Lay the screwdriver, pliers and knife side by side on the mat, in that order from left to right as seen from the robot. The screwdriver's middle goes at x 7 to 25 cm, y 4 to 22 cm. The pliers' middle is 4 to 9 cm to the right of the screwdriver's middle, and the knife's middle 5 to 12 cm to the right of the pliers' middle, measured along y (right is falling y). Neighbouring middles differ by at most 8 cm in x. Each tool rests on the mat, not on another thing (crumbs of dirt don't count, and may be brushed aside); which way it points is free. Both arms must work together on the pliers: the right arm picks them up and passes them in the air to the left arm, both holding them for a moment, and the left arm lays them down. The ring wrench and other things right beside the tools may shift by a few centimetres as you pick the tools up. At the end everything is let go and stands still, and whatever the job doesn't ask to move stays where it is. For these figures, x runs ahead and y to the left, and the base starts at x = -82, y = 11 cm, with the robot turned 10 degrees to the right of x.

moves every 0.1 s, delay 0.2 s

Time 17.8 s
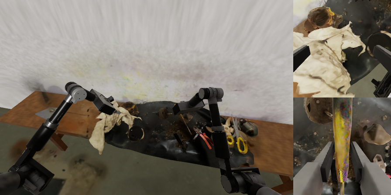C543 R555663384490592538597500525019e580640281 L453649381542584536565500424082e383633289 E500543

R496489499e504498506
R498494500
R499498500
hold
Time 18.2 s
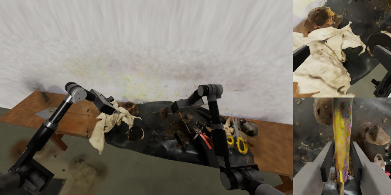C543 R552659383490592538597500526019e580639283 L453649381542584536565500424082e383633289 E500543

hold
R495502502e499499501
R478508506500501501490e495497504
R457515511499502502490e490493509
R441522512498503502490e485488513
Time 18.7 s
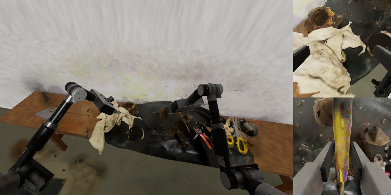C543 R551659384490592539597500524019e579638284 L453649381542584536565500424082e383633289 E500543

R433527512498504501490e482485515
R432533509498505500490e481483516
R438536506499507499490e481482515
R450537505500508498490e481483514
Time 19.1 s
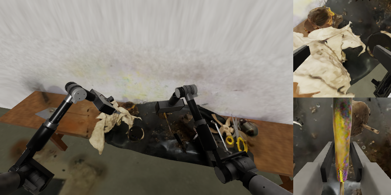C543 R526669389490592537598503518019e573634289 L453649381541584536565500424082e383633289 E500543

R463535505501508498490e483483512
R475530504502508498490e486485510
R486523504502506497490e489488508
R494513503501503498490e493492505
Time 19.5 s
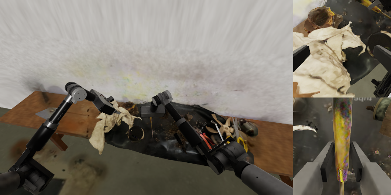C543 R507685391496592538600502505019e566627294 L453649381541584536565500424082e383633289 E500543

R497504501e497496502
R499501501
hold
R500499500
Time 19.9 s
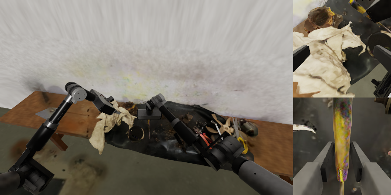C543 R504690392500592539600500501019e564624296 L453649381541584536565500424082e383633289 E500543

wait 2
R500506500
R499512500
R499514499
R499513500
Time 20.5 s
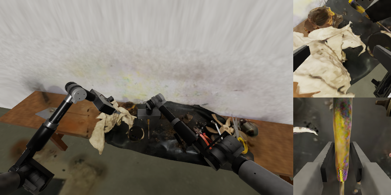C543 R504691393499592540600500501019e564624296 L453649381541584536565500424082e383633289 E500543

R499513500
R498513500
R499511499
R500508499
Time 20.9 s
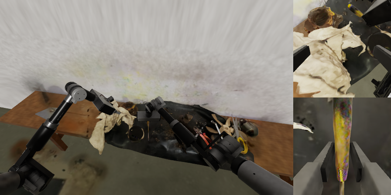C543 R503696393499592540600500501019e562624296 L453649381541584536565500424082e383633289 E500543

R500505499500501500515
R500501500500501500515
R500500500500500500505
hold
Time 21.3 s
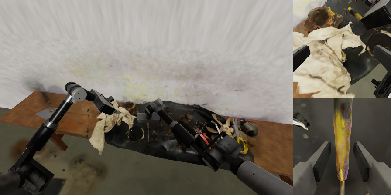C543 R503699392500592540600500500031e562624295 L453649381541584536565500424082e383633289 E500543

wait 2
R500494500
R500488500
R499485501
R500487501e506498506
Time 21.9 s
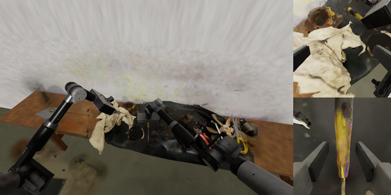C543 R503698392500592539600500500034e562624295 L453649381541584536565500424082e383633289 E500543

R500487501500500500521e506497506
R501486501500500499521
R500486501500500500505
R500485501
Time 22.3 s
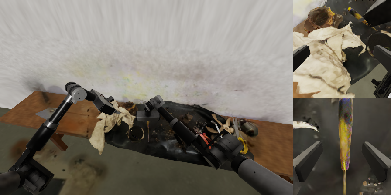C543 R502692392500592539600500501052e563623297 L453649381541584536565500424082e383633289 E500543

R500486500
R500486501
R500486501
R500491501
